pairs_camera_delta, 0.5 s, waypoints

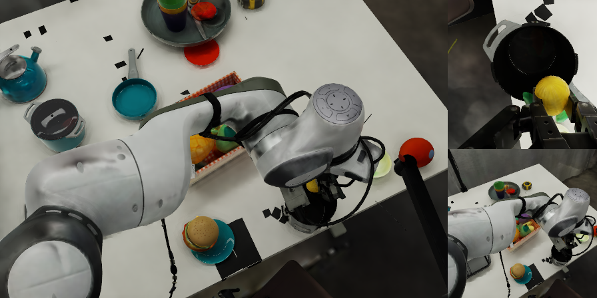R 198 70 955, 11 39 91, -32 -86 40, 29. Camera 1040, 0 -41 -91

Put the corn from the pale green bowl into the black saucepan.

position x=-14 y=+23 z=-9 rotation rx=+0.7 ry=-1.1 rz=-0.7 grip=-29
